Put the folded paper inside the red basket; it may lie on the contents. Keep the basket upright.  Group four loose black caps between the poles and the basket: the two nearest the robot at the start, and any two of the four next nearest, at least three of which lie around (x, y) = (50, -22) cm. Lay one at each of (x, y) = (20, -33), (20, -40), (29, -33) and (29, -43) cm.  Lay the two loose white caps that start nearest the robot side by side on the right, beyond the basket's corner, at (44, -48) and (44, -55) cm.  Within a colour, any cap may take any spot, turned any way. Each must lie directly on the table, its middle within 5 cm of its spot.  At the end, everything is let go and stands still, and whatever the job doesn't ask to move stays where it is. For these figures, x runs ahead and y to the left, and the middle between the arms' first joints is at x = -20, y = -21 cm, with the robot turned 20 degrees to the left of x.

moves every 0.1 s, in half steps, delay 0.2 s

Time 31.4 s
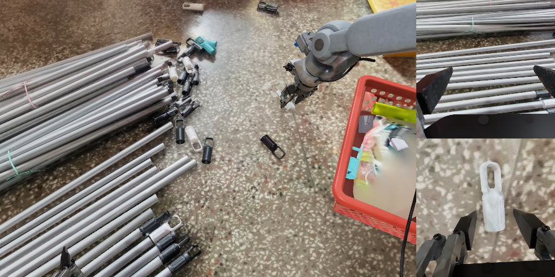C558 R567680388491598517594503534051e607539320 L428620267456558569584500554102e501566131

R430432453494510501500
R392450431490514503500
R385466426490516503500e478504509
R377480420490518503496e461516508
R383486422490520500500
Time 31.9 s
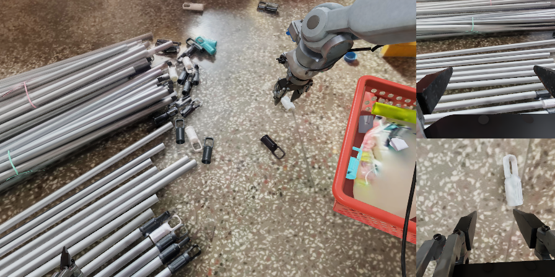C558 R555667378495599513597502524051e612535320 L428620267456558569584500554102e501566131

R383492422489520502495
R382492427489522502500
R387494428490522500500
R385496426492522501500
R393500430492520501500
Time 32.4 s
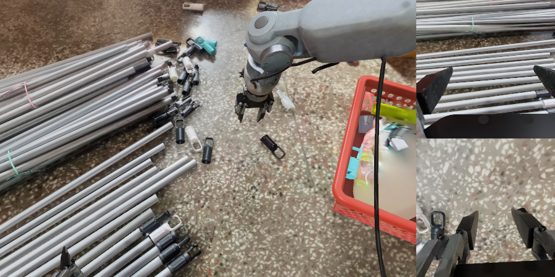C558 R527664358497600505600503505047e599542321 L428620267456558569584500554102e501566131

R396502432490518500500e424546475
R418504449493514500500e435538476
R438508459494512501500
R477508480498506499500
R492504494
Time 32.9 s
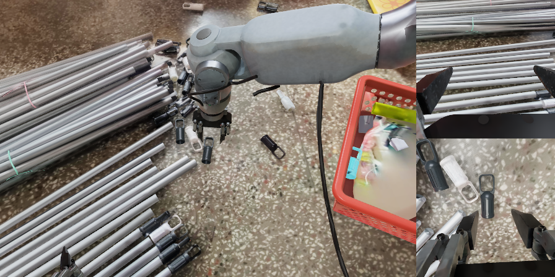C558 R502664341497600499599503489047e582551317 L428620267456558569584500554102e501566131

R503502502
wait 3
R503528500
R501554498
R503566492
R506564495
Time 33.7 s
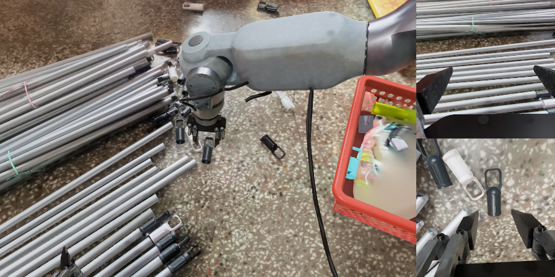C558 R499668340497600499599503488047e578553315 L428620267456558569584500554102e501566131

R506548499
R506536499
R501518498498500499460
R501506498498500499460
R498500499500500500464
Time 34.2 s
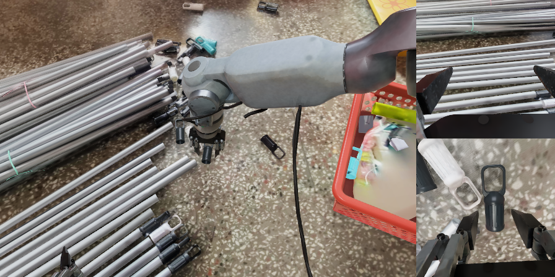C558 R500679340497600499599502488041e573556312 L428620267456558569584500554102e501566131

R498500499499500502474
R498500499499500502474
R498500499500500500474
R498478499
R498456499
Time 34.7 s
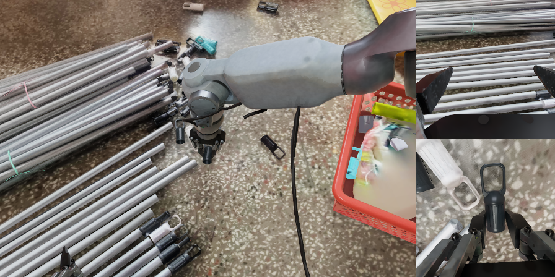C558 R500680339498600498599502488027e573556312 L428620267456558569584500554102e501566131

R494434501
R492424501e534490511
R492450501e522498504
R491482498
hold
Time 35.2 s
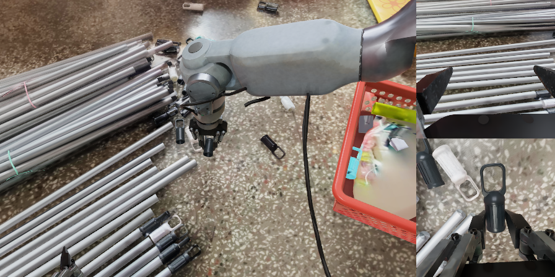C558 R500668340498600498599501488027e578554314 L428620267456558569584500554102e501566131

hold
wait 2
R534496485500496500490
R564492471500492500490
R606494452500486500490
R618494436499480502490
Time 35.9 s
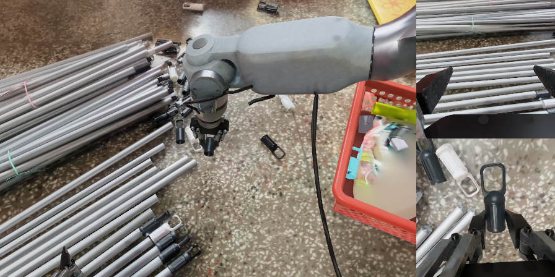C558 R504666338498600498599502489027e584553314 L428620267456558569584500554102e501566131

R630500430499476502490
R627500428497474500490
R624512428498476499490
R620522430498478499490e594462471
R590548443497484500490e557490470
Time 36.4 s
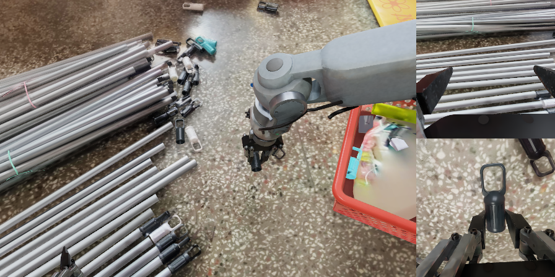C558 R535666326498600499600502507027e612546313 L428620267456558569584500554102e501566131

R558566463497490500490
R525560484
R513548492
R502524497500500500526
R504510498500500500526
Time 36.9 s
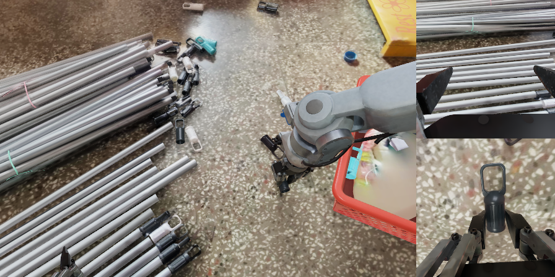C558 R551677316498600498599503517027e622544308 L428620267456558569584500554102e501566131

R503504500500500500523
R502502501500500500508
hold
hold
hold
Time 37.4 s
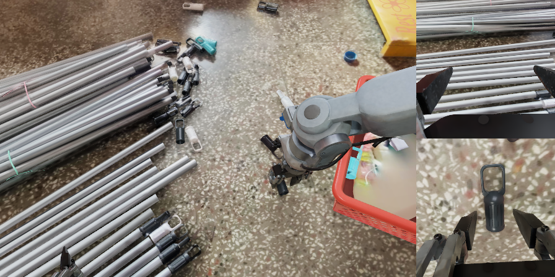C558 R551679316498600498599503517051e622545307 L428620267456558569584500554102e501566131

R499478502
R497454500
R463434520503496502500
R431426536505492504500
R396442552509490504500
R383464560511488506500
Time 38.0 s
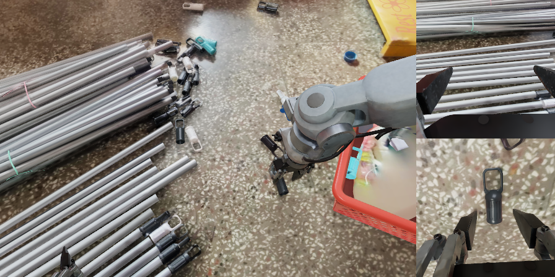C558 R547669319498600499598502520051e620544309 L428620267456558569584500554102e501566131

R379480562512488507500e421544508
R386488569515488504500e417540508
R384494565512488504495
R384494568512488504495
R391500568512490504500
